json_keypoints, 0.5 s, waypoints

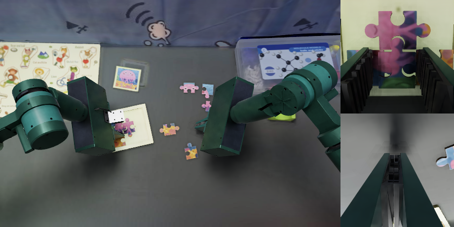R 388 -85 36, 9 33 -94, -96 27 1, 2. L 389 129 21, 5 -26 -96, -98 -22 1, 34. Camera 221 -8 714, 28 0 -96, 0 -100 0
{"right": {"points": [377.9, -124.2, 149.0, 398.8, -87.9, 36.1, 378.0, -82.0, 36.2]}, "left": {"points": [382.7, 160.2, 136.4, 362.4, 122.8, 21.0, 414.9, 134.5, 20.6]}}

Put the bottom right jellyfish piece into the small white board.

{"right": {"points": [455.5, -161.1, 149.3, 480.4, -127.0, 36.4, 460.2, -118.9, 36.5]}, "left": {"points": [377.4, 141.9, 151.8, 357.6, 104.4, 36.5, 409.0, 115.7, 36.0]}}
